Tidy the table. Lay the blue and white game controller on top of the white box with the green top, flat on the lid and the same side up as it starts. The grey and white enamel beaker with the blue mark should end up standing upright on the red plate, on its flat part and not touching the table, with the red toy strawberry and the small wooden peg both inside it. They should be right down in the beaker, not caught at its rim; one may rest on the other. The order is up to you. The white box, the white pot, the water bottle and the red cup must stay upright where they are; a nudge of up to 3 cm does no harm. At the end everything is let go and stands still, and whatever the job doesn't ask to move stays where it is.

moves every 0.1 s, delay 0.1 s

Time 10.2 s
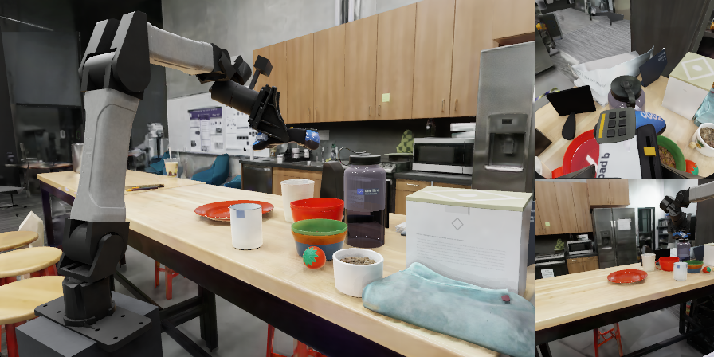C507 R514501446590543489488500401065

R527466466504506495490
R527467466504505495490
R527468466504505495490
R527470466503505495490
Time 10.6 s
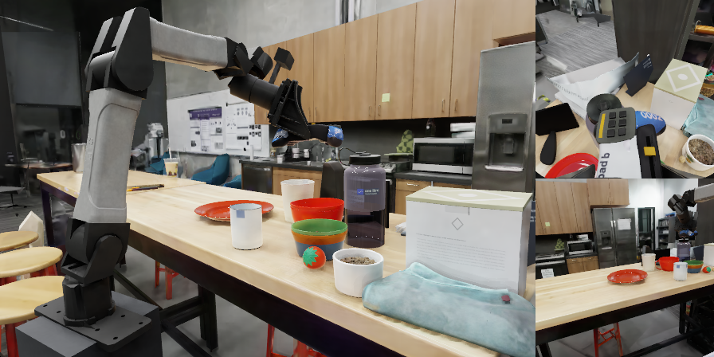C507 R526499436589543482480500402065

R527472466502505495490
R527473468502505495490
R527476469502505496490
R529480470501505496490
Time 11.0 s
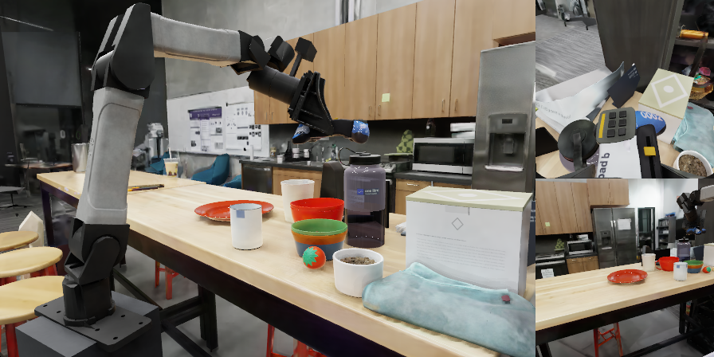C507 R536497425588542476473502404065

R530486473501504497490
R531493474499504498490
R532497474499504499490
R532496475499505499490
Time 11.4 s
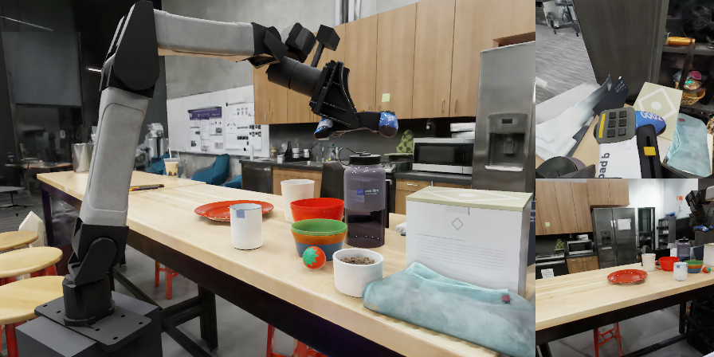C507 R546495414586541471466503406065

R532494475499505498490
R532493475499505498490
R532494474499505498490
R532496474499505498490
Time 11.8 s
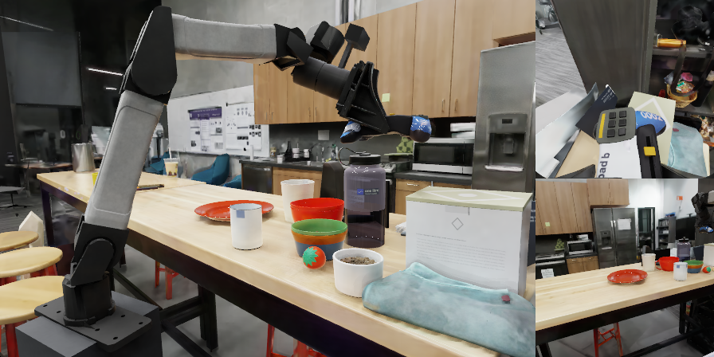C507 R558497405584542464460502408065

R532498474499506498490
R532500475499506498490
R531503476500507497490
R529506476500508498490
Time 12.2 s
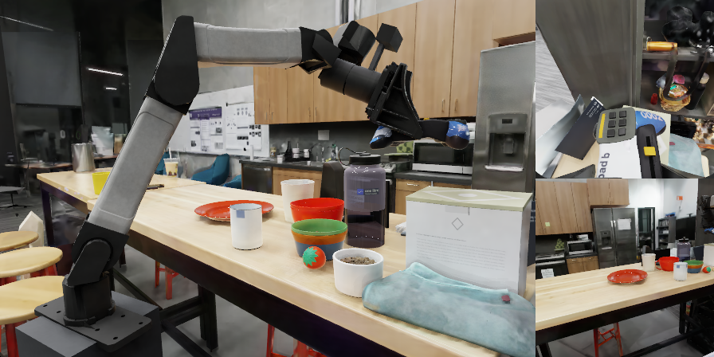C507 R569500395581542458453501412065

R526514479499508498490
R522518483499509498490
R517520487499509498490
R513513490499508497490
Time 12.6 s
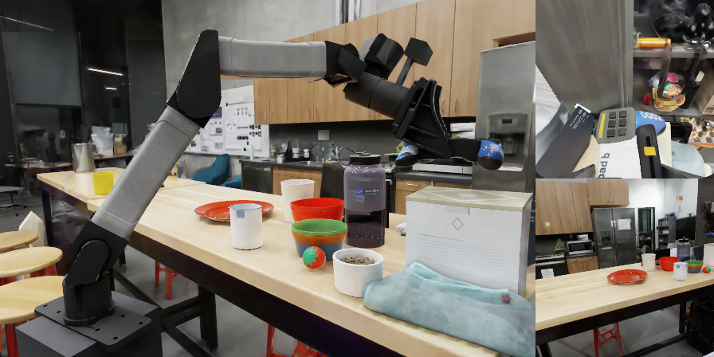C507 R577509389576543452447499415065

R510506491500507496490
R509500490500506495490
R508498490500506495490
R506499491499506497490
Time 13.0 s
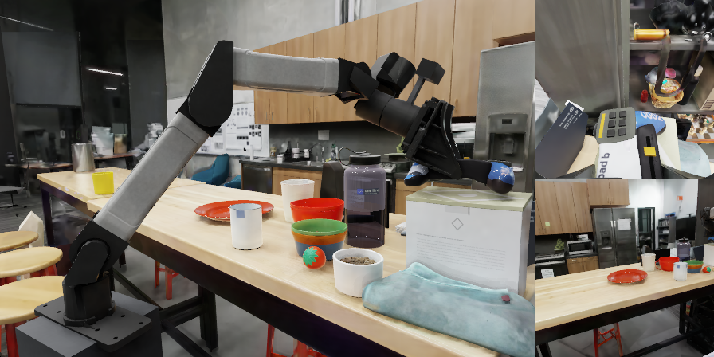C507 R580516387574544449444499417065

R505501492499505498490
R505500494499505498490
R504499494499504498490
R504502493499504498490
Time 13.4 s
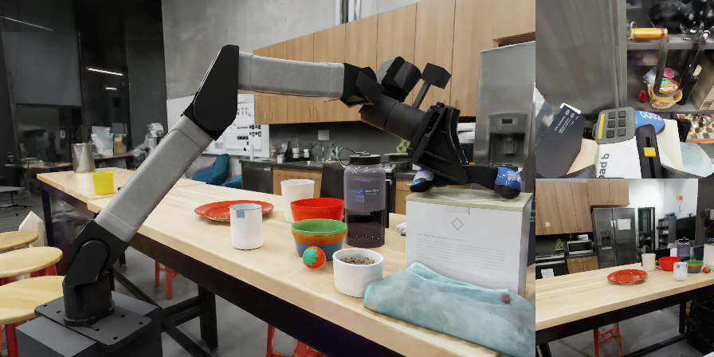C507 R582518386573543448442499418064

R504505493499504499490
R503505493499504499490
R503505493499504499490
R502505493499504499490
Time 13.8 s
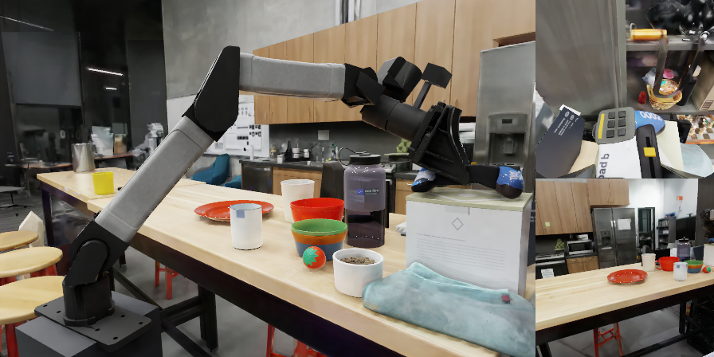C507 R582517386573543447442499419064

R502505493499504499490
R502505493499504499490
R502505494499504500490
R501506495499503500490
R501506496
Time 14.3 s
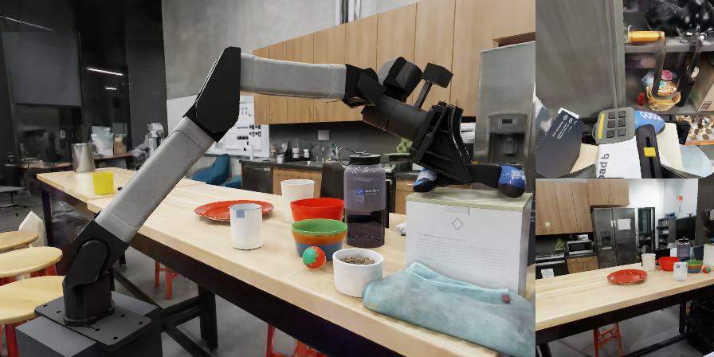C507 R583517385573541446441499420064

R500506497
R500506498
R500506498
R500506499
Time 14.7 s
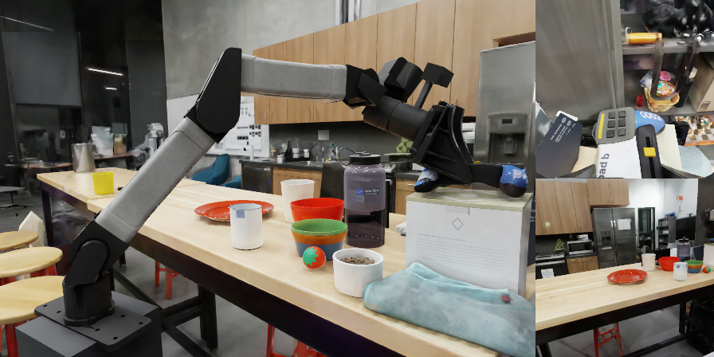C507 R583517384573541445439500420064

R500506499
R500506499
R500506499
R500506499
R500506499
R500506499
R500505499
R500505499
R500505499
R500505499500500501514
R500505499500500501511
R500505500500500501509
R498495505
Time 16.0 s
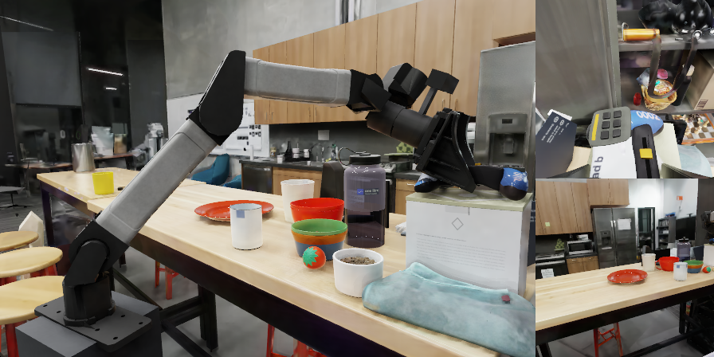C507 R584520382571542443438498422076

R500500500500500500500
R500500500
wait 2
R500495501500500499500
R501490502501500498500
R501480502501500496500
R501470502502500493500
R500457502503500490500
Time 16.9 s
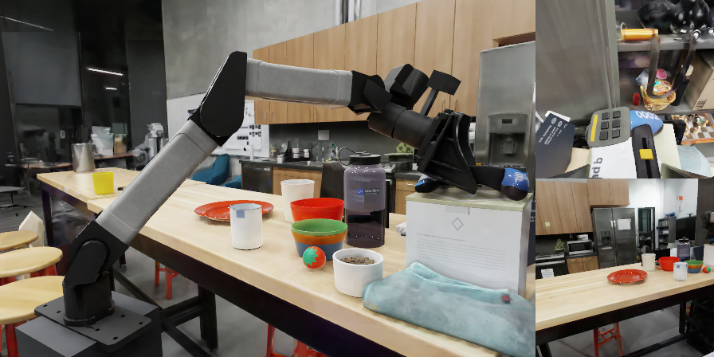C507 R584520382571541443438498422075

R499444502504499487500
R492432501504499487500
R484421500504499487500
R484422502504499488500
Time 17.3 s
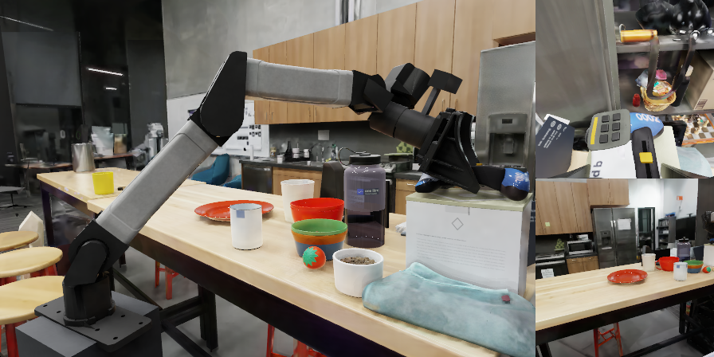C507 R584520381570541442437499422075

R487423503504499486500
R491428504504499485500
R482423502503499487500
R483427503503499487500
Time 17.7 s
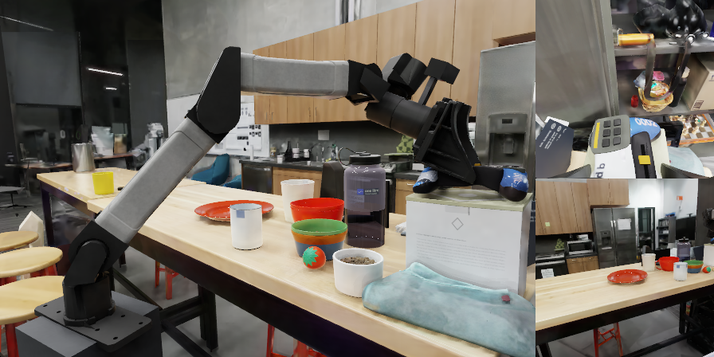C507 R582516381570541442437499423075

R484428503503499487500
R479421502504499487500
R480427503503498488500
R484429504503498487500
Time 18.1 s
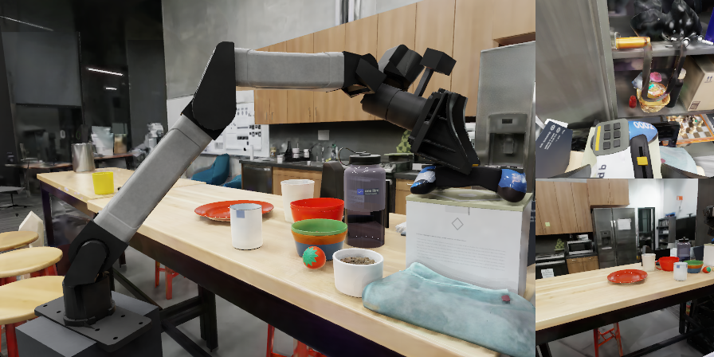C507 R580512380570542442436499423075

R474429505503498487500
R463430505503498488500
R465436506503498489500
R462443508505501490500
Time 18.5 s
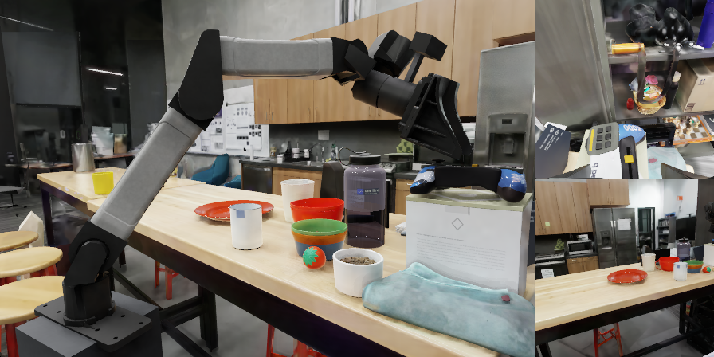C507 R575505378570540441436500423075

R456456512507503492500
R449469516508505494492
R449472519510507493492
R450472518511508492500
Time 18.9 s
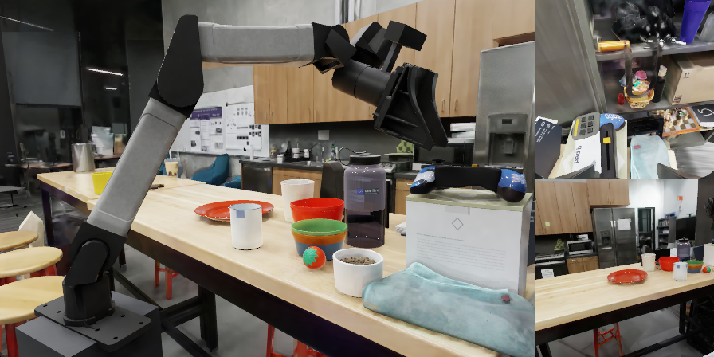C507 R563504378565544438431500427065

R453473517512509490500
R454475516512509489491
R455478517512508488494
R457482517512508489495
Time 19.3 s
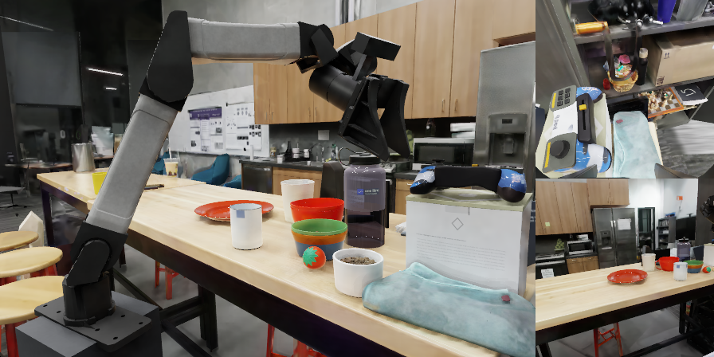C507 R550508381556550434424500435058

R458485517512508490500
R461489518513509490493
R463493519514509490500
R468497521515510490494
